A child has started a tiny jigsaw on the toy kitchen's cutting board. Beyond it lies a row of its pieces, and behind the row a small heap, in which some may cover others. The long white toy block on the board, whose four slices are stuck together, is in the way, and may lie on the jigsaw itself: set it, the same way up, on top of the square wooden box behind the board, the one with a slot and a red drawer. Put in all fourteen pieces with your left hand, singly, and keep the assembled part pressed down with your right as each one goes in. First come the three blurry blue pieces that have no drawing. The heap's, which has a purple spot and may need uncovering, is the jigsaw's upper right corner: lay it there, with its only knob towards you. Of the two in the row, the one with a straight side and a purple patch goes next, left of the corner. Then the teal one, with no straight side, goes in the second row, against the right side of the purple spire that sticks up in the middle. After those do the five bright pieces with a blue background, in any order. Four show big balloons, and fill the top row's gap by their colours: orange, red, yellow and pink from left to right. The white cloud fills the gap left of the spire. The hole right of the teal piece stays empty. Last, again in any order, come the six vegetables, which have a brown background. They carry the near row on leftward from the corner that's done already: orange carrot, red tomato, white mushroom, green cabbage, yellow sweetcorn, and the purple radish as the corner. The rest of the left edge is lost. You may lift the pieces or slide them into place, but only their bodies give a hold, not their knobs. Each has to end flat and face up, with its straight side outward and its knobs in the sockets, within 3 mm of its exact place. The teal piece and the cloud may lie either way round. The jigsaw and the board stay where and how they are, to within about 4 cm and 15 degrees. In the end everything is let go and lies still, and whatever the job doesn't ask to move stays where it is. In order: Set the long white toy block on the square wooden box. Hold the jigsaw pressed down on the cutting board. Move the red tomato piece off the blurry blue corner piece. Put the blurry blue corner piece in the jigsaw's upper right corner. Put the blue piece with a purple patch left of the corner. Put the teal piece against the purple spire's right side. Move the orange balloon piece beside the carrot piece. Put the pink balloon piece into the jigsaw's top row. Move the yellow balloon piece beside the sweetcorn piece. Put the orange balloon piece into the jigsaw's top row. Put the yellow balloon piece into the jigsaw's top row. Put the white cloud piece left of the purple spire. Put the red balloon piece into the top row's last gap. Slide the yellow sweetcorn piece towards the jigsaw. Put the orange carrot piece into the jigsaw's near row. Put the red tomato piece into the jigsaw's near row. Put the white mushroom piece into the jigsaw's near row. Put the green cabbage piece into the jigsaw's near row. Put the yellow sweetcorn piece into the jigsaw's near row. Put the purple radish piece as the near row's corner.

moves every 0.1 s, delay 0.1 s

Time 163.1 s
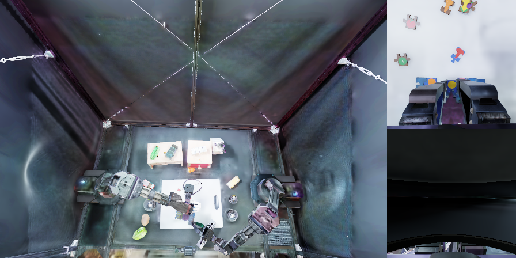C564 R502810257426539555441502420000 L500809279497599516400496507012

R502504501 L500500500500500500507
R502504501
R502504501
R502504501
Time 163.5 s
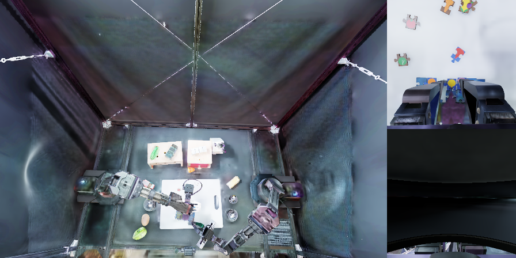C564 R502810257426539555441502420000 L500810279497599516400496507021

R502504501
R502504501
R502504501 L501496500
R502504501 L502493500500500498500
R502504501 L500488500499498497500
R502504501 L498483502499496496500
R502504501 L485483508498485495500
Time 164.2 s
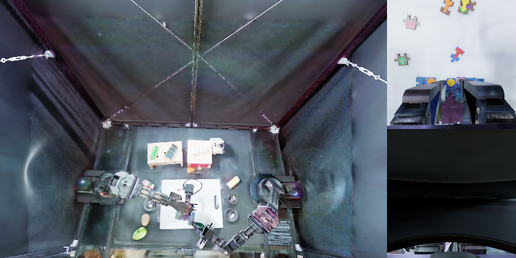C564 R502810257426539555441502420000 L500808279498599516400497505021

R502504501 L472488513498477496500
R502504501 L461491519497468497500
R502504501 L454494525497463497500
R502504501 L454498526497464498500
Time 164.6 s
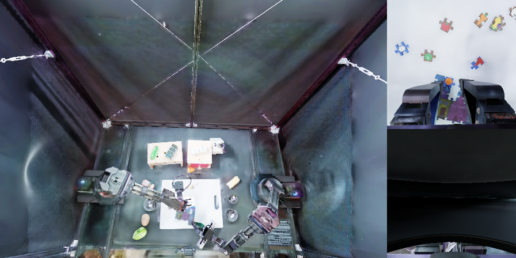C564 R502810257426539555441502420000 L490805282498599513403501476021

R502504501 L456500524498468499500
R502504501 L464506518499479502500
R502504501 L471511513500488504500
R502504501 L478512509501494505500
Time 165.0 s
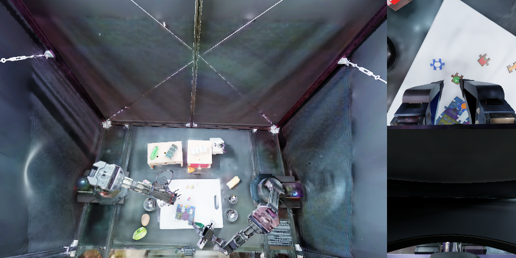C564 R502810257426539555441502420000 L476806288494599510417500444021

R502504501 L484510506501496504500
R502504501 L489507505500497503500
R502504501 L491506505500498503500
R502504501 L492505504
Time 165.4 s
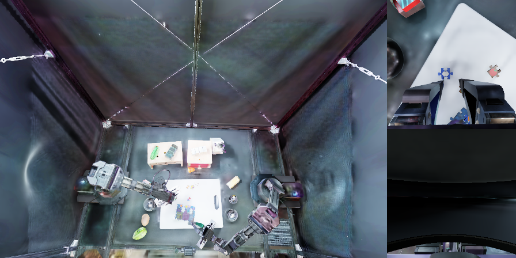C564 R502810257426539555441502420000 L474807289491599510418499442021

R502504501 L493505505
R502504501 L493505504
R502504501 L493505504
R502504501 L493504504
R502504501 L493504504
R502504501 L495504503
R502504501 L497502502
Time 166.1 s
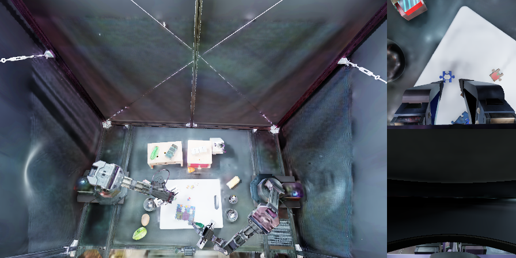C564 R502810257426539555441502420000 L472808290490599510419498442021

R502504501 L498502501
R502504501
R502504501
R502504501
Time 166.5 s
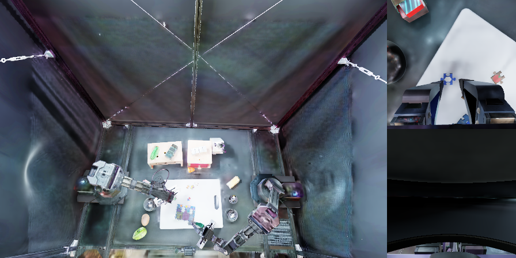C564 R502810257426539555441502420000 L472808290489599510419497441021

R502504501
R502504501 L498502501
R502504501 L496504501501500502500
R502504501 L495505501
R502504501 L495506501
R502504501 L496505501501500502500
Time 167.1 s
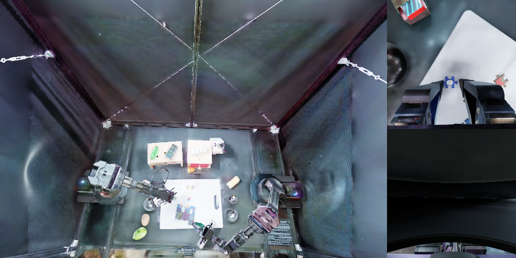C564 R502810257426539555441502420000 L470810291487599511419496441021

R502504501 L497505500
R502504501 L498503500
R502504501
R502504501
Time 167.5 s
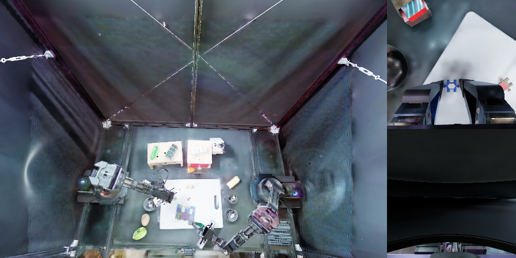C564 R502810257426539555441502420000 L470811291486598511420495441021

R502504501
R502504501
R502504501
R502504501
R502504501
R502504501
R502504501 L500500500500501500487
R502504501 L499501500500501500487
R502504501 L500501500500500500492
R502504501
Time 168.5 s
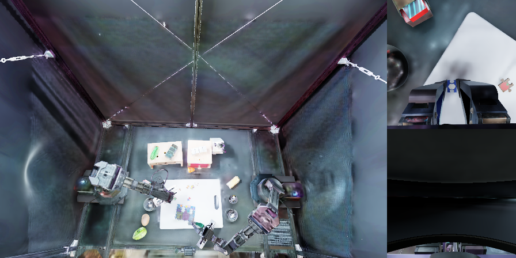C564 R502810257426539555441502420000 L469811291485598512420495441011

R502504501
R502504501
R502504501 L501497500500500499505
R502504501 L503494499499500498500
R502504501 L505489499499500496507
R502504501 L506484499499501495500
R502504501 L511479496498503494500
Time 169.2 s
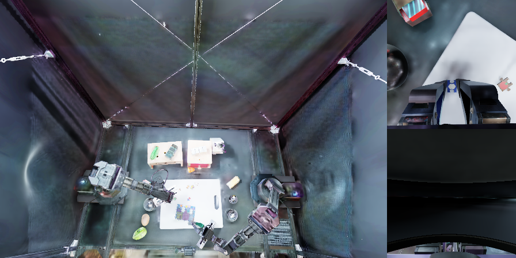C564 R502810257426539555441502420000 L470810291487598511419496441011

R502504501 L514478494498505493500
R502504501 L528480485499514494500
R502504501 L541481476500523494500
R502504501 L552485466501533496500
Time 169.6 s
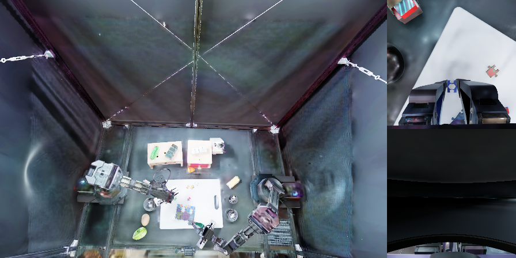C564 R502810257426539555441502420000 L475805289493599511414499449011

R502504501 L557487460501538496500
R502504501 L551493463501536498500
R502504501 L543498467501532499500
R502504501 L527502478501521501500
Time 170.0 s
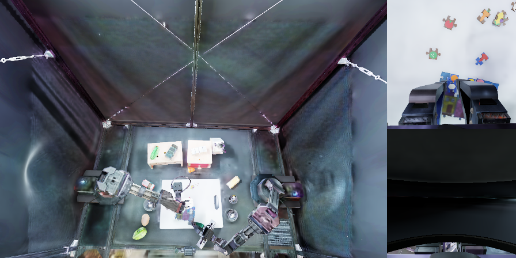C564 R502810257426539555441502420000 L492805278499599514400500491011

R502504501 L514504487501512501500
R502504501 L506502494501506501500
R502504501 L503500496500503500500
R502504501 L503497495
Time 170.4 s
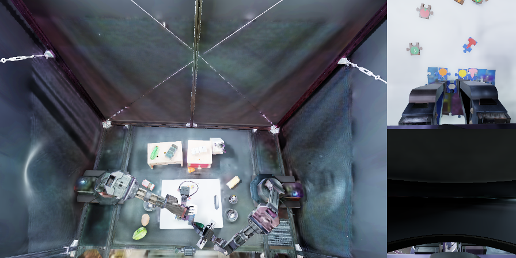C564 R502810257426539555441502420000 L495809275497599516400496505011

R502504501 L503496495500502499500
R502504501 L502496495
R502504501 L503494495
R502504501 L504493495
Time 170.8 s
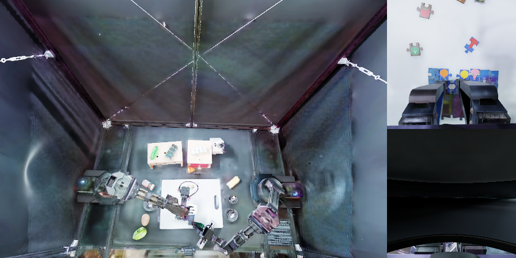C564 R502810257426539555441502420000 L495810275496598517400495505011

R502504501 L504493495
R502504501 L504493495
R502504501 L504493495
R502504501 L504493496
R502504501 L504494497
R502504501 L503495499
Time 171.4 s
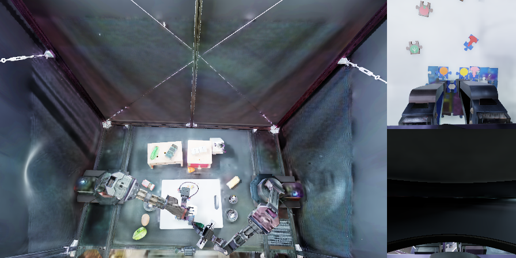C564 R502810257426539555441502420000 L495809275496598517400495506011

R502504501 L502496500
R502504501 L502496499
R502504501 L502496499
R502504501 L502496500
R502504501 L501497500
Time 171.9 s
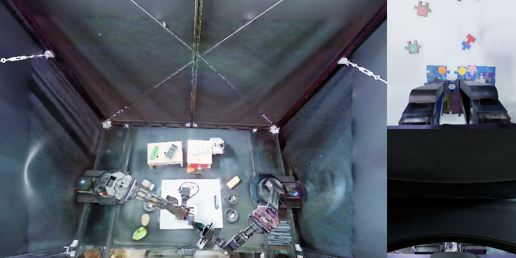C564 R502810257426539555441502420000 L495809274497599517400496507011

R502504501
R502504501
R502504501
R502504501
R502504501 L499502501500500500509
R502504501 L499503500
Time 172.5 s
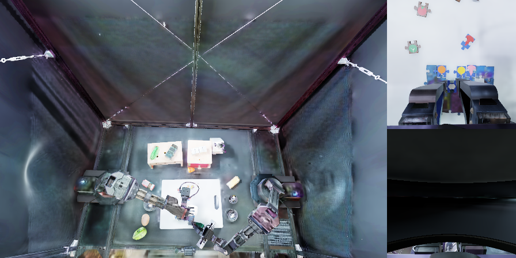C564 R502810257426539555441502420000 L495808274498599517400496507011

R502504501 L499504501
R502504501 L498505501500500501500
R502504501 L497505501
R502504501 L496506501
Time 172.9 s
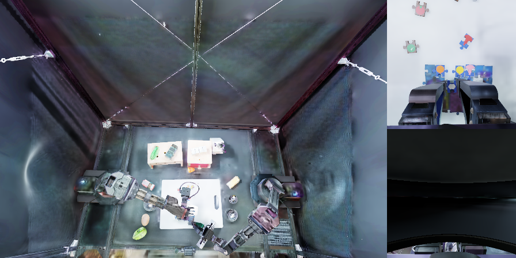C564 R502810257426539555441502420000 L496808274498599516400497507011

R502504501 L496506501
R502504501 L496506501
R502504501 L496506501
R502504501 L496506502
R502504501 L497505501
R502504501 L498504501
R502504501 L498504501
R502504501 L498503501
R502504501 L499503501
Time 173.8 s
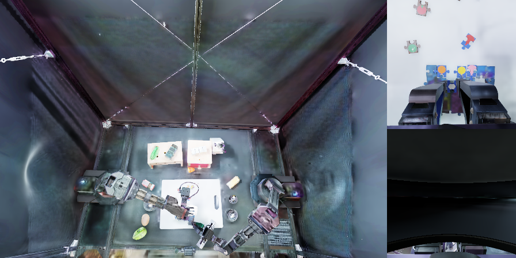C564 R502810257426539555441502420000 L495809274498599516400497507011

R502504501 L499502501
R502504501 L499502501
R502504501
R502504501
R502504501
R502504501 L501500500500500501514
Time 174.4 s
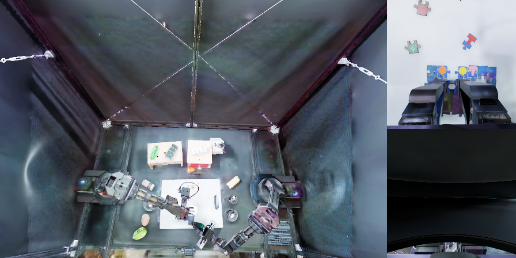C564 R502810257426539555441502420000 L495809274497599516400496507011

R502504501 L501500500500500501510
R502504501 L501499500500500500505
R502504501 L503497499
R502504501 L503497499
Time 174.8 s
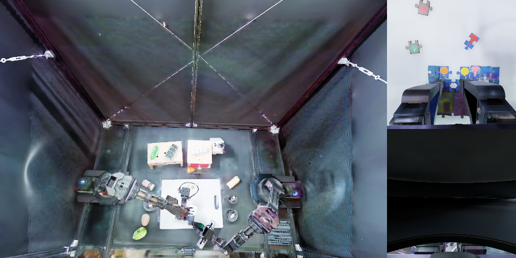C564 R502810257426539555441502420000 L494810274496599517400495507022

R502504501 L503497499
R502504501
R502504501
R502504501 L501496500
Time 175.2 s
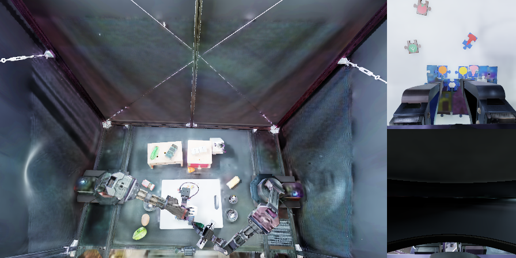C564 R502810257426539555441502420000 L495810274497599516400495507022

R502504501 L502493500500500498500
R502504501 L505488501499502496500
R502504501 L508483502499504495500
R502504501 L513484509499512496500
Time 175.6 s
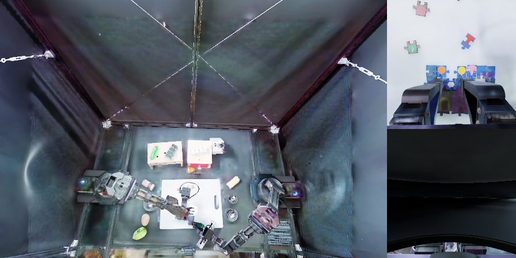C564 R502810257426539555441502420000 L496808274498599516400497509022

R502504501 L517487517500520496500
R502504501 L524490527500527496500
R502504501 L528490533501531495500
R502504501 L526493531501529496500
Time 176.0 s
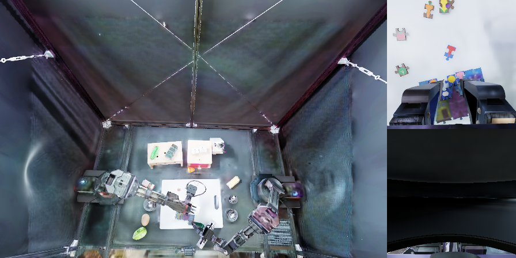C564 R502810257426539555441502420000 L503806281506599516410499543022

R502504501 L522495528501526497500
R502504501 L512502519500517499500
R502504501 L504508513500509501500
R502504501 L499511507500503502500
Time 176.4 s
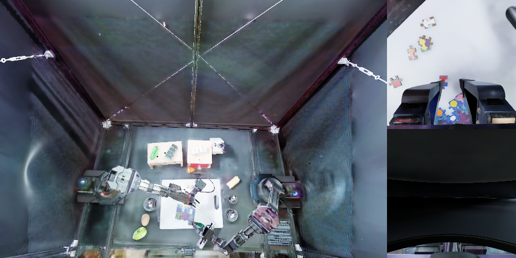C564 R502810257426539555441502420000 L508805288511598514422500563022

R502504501 L496511504
R502504501 L496508503500500502500
R502504501 L495508504
R502504501 L495507504
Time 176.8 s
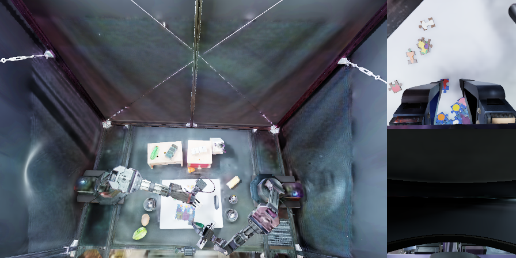C564 R502810257426539555441502420000 L508807288510598514424499565022

R502504501 L496506504
R502504501 L496505504
R502504501 L496505504
R502504501 L497504503
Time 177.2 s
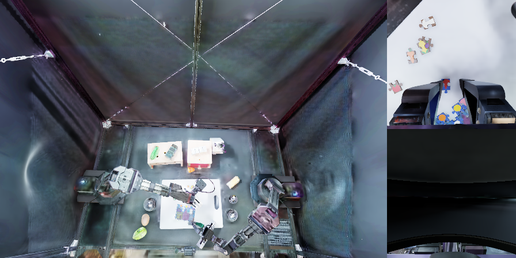C564 R502810257426539555441502420000 L507808289510599514424498565022

R502504501 L498503502
R502504501
R502504501
R502504501
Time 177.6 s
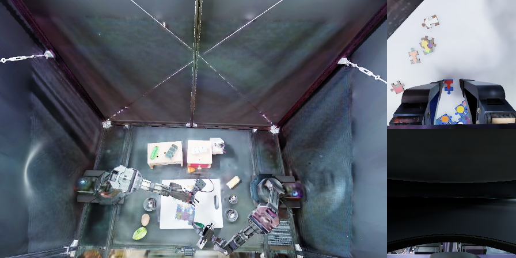C564 R502810257426539555441502420000 L506809289509599514424498565022

R502504501
R502504501 L499502500
R502504501 L497504501500500501500
R502504501 L497504500
R502504501 L496505500501500502500
R502504501 L497506500
R502504501 L497508500501500502500
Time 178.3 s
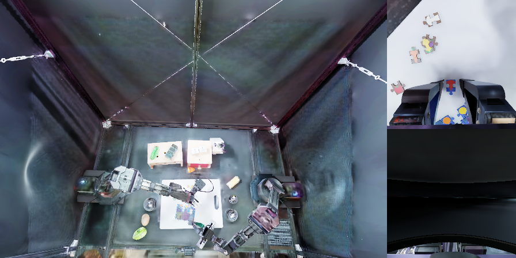C564 R502810257426539555441502420000 L505811290507599514424496565022

R502504501 L497506499
R502504501 L497505499
R502504501 L498505499
R502504501 L498505499
R502504501 L497505499
R502504501 L497505499
R502504501 L497506500
R502504501 L497505499
R502504501 L497505499500500502486
R502504501 L498505499500500502486
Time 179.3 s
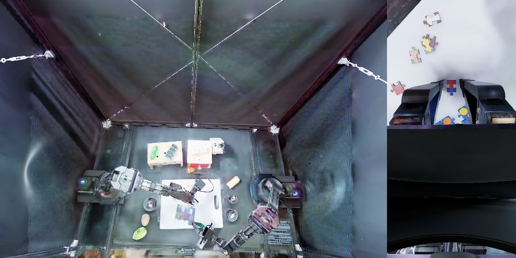C564 R502810257426539555441502420000 L505811290507599515424496565019

R502504501 L499505498500500501492
R502504501 L499505498
R502504501 L499505498
R502504501 L499505498
R502504501 L501500498500500500500
R502504501 L502495498500500499500
R502504501 L504490497499500498500
R502504501 L505485497499500496500
R502504501 L506480494499496495500
R502504501 L505475492499493494500
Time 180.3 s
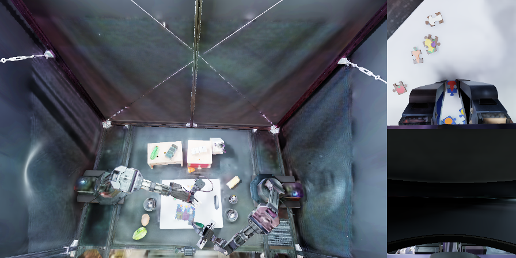C564 R502810257426539555441502420000 L505810290507599514423496564011

R502504501 L500476483498481494500
R502504501 L496478475497470495500
R502504501 L489486468498465497500
R502504501 L485492468498465499500
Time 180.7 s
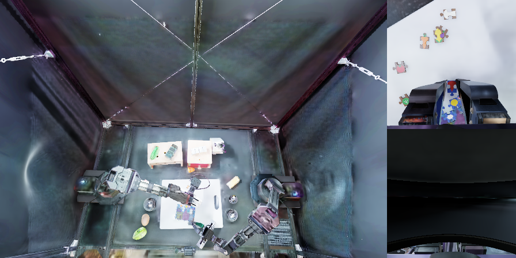C564 R502810257426539555441502420000 L503807287506599515407500538011

R502504501 L487497476499475500500
R502504501 L488501485500485502500
R502504501 L491503492501493502500
R502504501 L492506496501498503500
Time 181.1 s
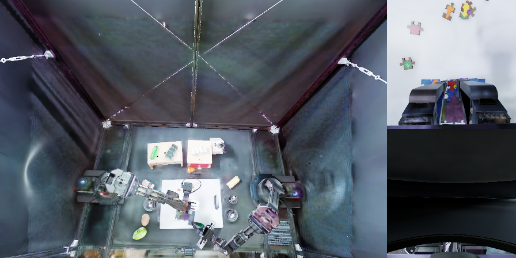C564 R502810257426539555441502420000 L498807280500599515400499507011

R502504501 L494506497
R502504501 L494505497
R502504501 L496503496
R502504501 L497501496
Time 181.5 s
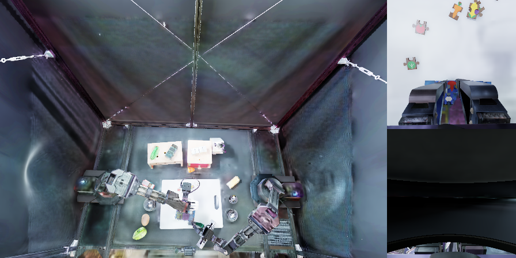C564 R502810257426539555441502420000 L497809281498599516400497507011

R502504501 L498500496
R502504501 L498500496
R502504501 L498500496
R502504501 L498500496
R502504501 L498500496
R502504501 L499499497
R502504501 L500499498
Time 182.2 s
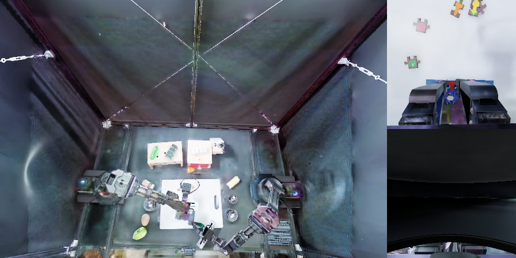C564 R502810257426539555441502420000 L496809280498599516400496508011

R502504501
R502504501
R502504501
R502504501 L500500500
R502504501 L500501500500500501500
R502504501
R502504501 L500502500
R502504501
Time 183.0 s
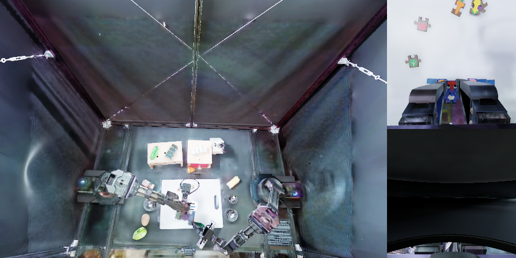C564 R502810257426539555441502420000 L496809280497599516400496507011

R502504501
R502504501
R502504501
R502504501
R502504501
R502504501
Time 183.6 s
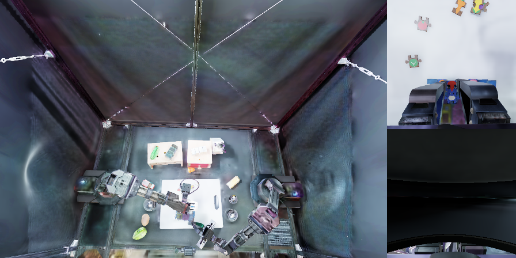C564 R502810257426539555441502420000 L496810280496599516400495507011

R502504501
R502504501
R502504501
R502504501 L500500500501500500509
R502504501 L500500500501500500509
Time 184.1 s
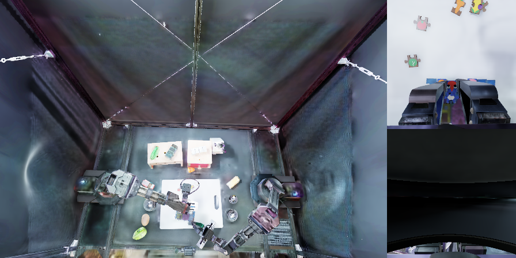C564 R502810257426539555441502420000 L496810279496599516400495507012

R502504501 L500500500500500500506
R502504501
R502504501
R502504501
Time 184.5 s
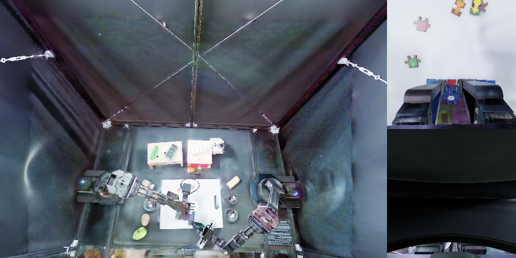C564 R502810257426539555441502420000 L496809280497599517400495507019

R502504501
R502504501
R502504501 L501496500500500499500
R502504501 L502493499500500498500
R502504501 L505488502499501497500
R502504501 L508482505499502495500
R502504501 L515482519499505495500
R502504501 L521485533500508496500
R502504501 L529487550501509496500
R502504501 L532489560501511496500
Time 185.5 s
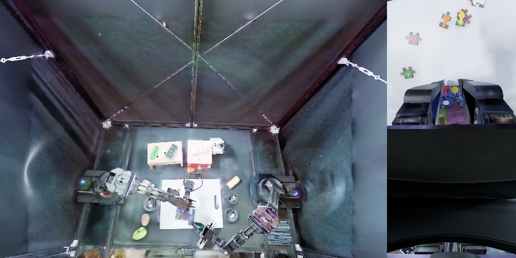C564 R502810257426539555441502420000 L501806285501599516401499517019

R502504501 L528494557501510497500
R502504501 L523500551501509499500
R502504501 L512506534501506501500
R502504501 L504510521501503502500
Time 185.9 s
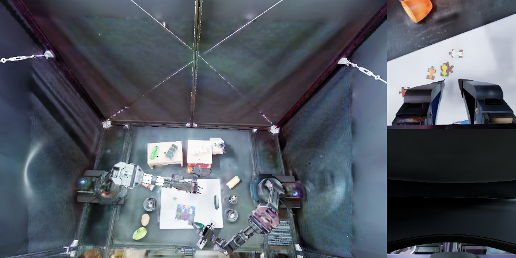C564 R502810257426539555441502420000 L510804303506599516404501530019

R502504501 L499510510500502502500
R502504501 L498508505500501502500
R502504501 L498506505
R502504501 L498505505
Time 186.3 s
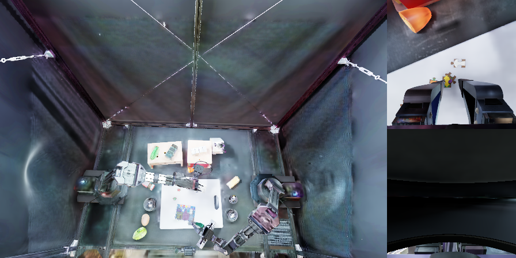C564 R502810257426539555441502420000 L510807306504599516405499532019

R502504501 L498504505
R502504501 L497503505
R502504501 L497503505
R502504501 L497503505
R502504501 L497503505
R502504501 L497502504
